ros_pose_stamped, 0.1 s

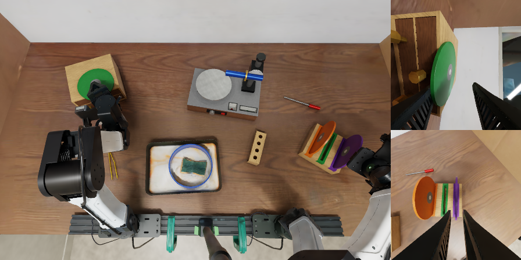R 201 -455 168, 50 -34 -79, -55 -84 1, 22. L 451 386 120, 80 56 -20, 16 12 98, 62. Camera 64 35 786, 34 0 -94, 0 -100 0
right_pose: {position: {x: 0.2010, y: -0.4549, z: 0.1684}, orientation: {x: 0.908, y: -0.268, z: 0.306, w: 0.097}}
right_gripper: {position: 0.0219}
left_pose: {position: {x: 0.4508, y: 0.3859, z: 0.1198}, orientation: {x: 0.357, y: 0.688, z: 0.560, w: 0.292}}
left_gripper: {position: 0.0623}

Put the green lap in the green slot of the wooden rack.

right_pose: {position: {x: 0.2011, y: -0.4549, z: 0.1683}, orientation: {x: 0.908, y: -0.268, z: 0.306, w: 0.098}}
right_gripper: {position: 0.0241}
left_pose: {position: {x: 0.4507, y: 0.3858, z: 0.1200}, orientation: {x: 0.358, y: 0.688, z: 0.559, w: 0.291}}
left_gripper: {position: 0.0199}
